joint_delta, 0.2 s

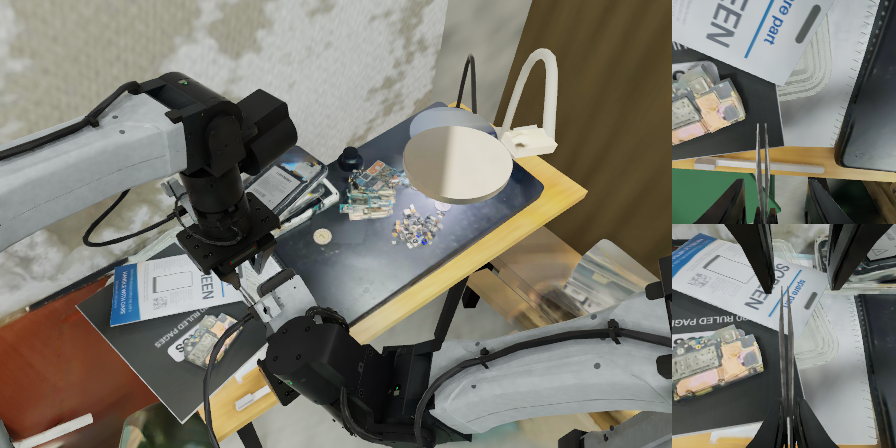R joints 73 87 36 16 31 19, 193 34 99, 69 53 -50, 61 -79 2, 7. L joints -42 107 95 -78 4 -80, 252 71 134, -4 -5 -100, 62 -79 1, 31. Camera -92 -32 658, 62 -2 -78, -4 -100 0

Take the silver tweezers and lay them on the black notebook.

R500500500500500500493 L494505464523497494499
